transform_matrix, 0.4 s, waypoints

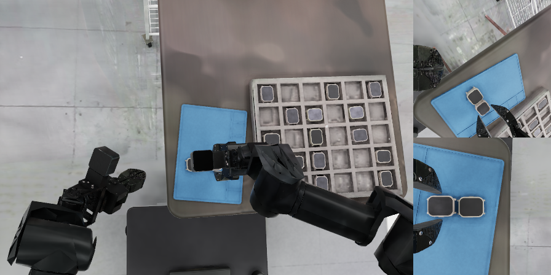R 323 22 -126, -1 18 -98, 100 6 1, 44. L 294 228 -84, 28 -52 -81, -56 -77 30, 0. Camera 281 190 843, 12 -15 -98, -2 -99 14
right matrix: -0.061 0.998 -0.006 0.323 0.982 0.061 0.180 0.022 0.180 0.006 -0.984 -0.126; gripper: 0.044
left matrix: 0.780 -0.561 0.277 0.294 -0.373 -0.772 -0.515 0.228 0.503 0.298 -0.811 -0.084; gripper: 0.000

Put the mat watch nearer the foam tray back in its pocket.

right matrix: -0.057 0.998 -0.010 0.322 0.982 0.058 0.180 0.021 0.180 0.001 -0.984 -0.140; gripper: 0.028
left matrix: 0.780 -0.561 0.278 0.294 -0.372 -0.772 -0.516 0.228 0.503 0.299 -0.811 -0.084
